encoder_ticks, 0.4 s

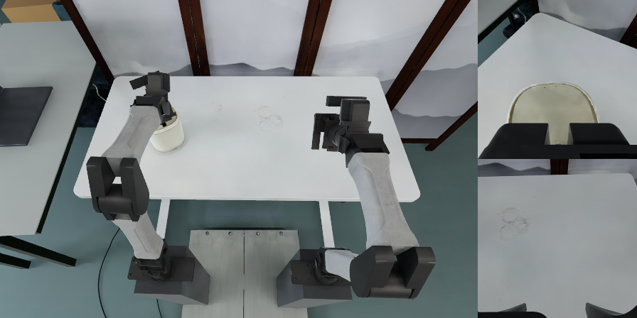R joints 0 73 70 -41 1 1, 336 -252 205, 72 -2 -69, -2 -100 0, 74. L joints -1 103 89 -34 -24 -23, 461 289 156, 62 38 -68, 52 -85 0, 0. Camera -126 -6 869, 52 3 -86, 3 -100 -2
2045,2878,2846,1583,2057,2057,74,2032,3218,3057,1664,1779,1781,0

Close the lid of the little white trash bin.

2045,2878,2846,1583,2057,2057,74,2029,3210,3093,1640,1766,1787,0
